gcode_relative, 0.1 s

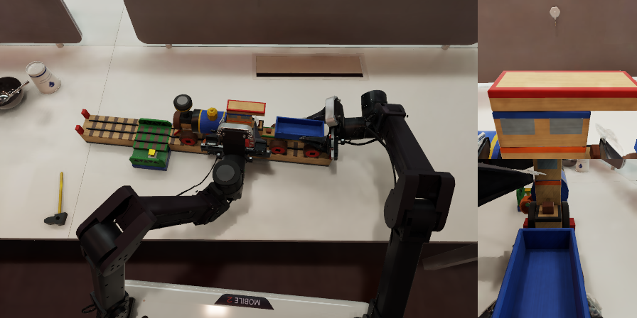R 474 -132 136, 3 97 -25, 100 -4 0, 52. L 450 42 178, 100 -4 0, -4 -100 -1, 76. Camera 15 5 878, 43 4 -90, 8 -100 0

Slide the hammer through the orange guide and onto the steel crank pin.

T1 G91 G1 X0.0 Y0.0 Z0.0 A0.0 B0.0 C0.0 S10.3
T2 G91 G1 X-11.7 Y6.7 Z-0.9 A1.0 B0.6 C0.7 S77.4
